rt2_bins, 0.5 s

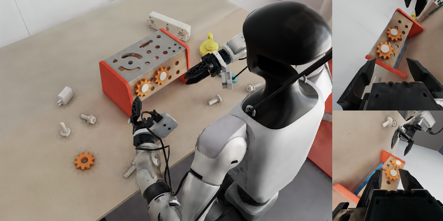R 283 2 118, 16 92 -37, -22 40 89, 37. L 275 154 102, 85 -52 1, -29 -49 -82, 71. Camera -220 415 780, 52 -35 -78, -55 -83 0

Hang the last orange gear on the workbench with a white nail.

0 119 107 116 83 96 181 123 128 173 116 90 174 165 28
